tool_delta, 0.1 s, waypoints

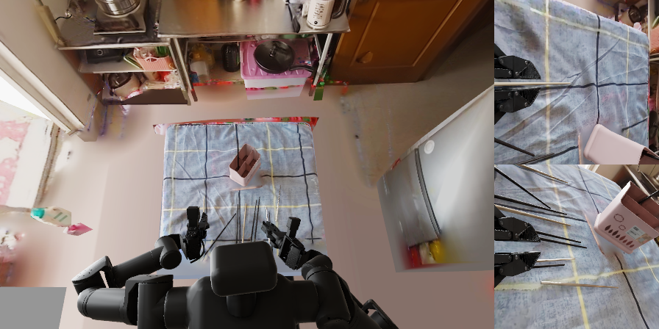R 76 1347 266, -43 67 61, 86 50 6, 16. L -220 1315 301, -1 77 64, 100 -1 3, 15. Camera 1377, -1 92 39, 100 1 0

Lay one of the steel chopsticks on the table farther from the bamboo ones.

R498503503494500496498 L500500500500501500502
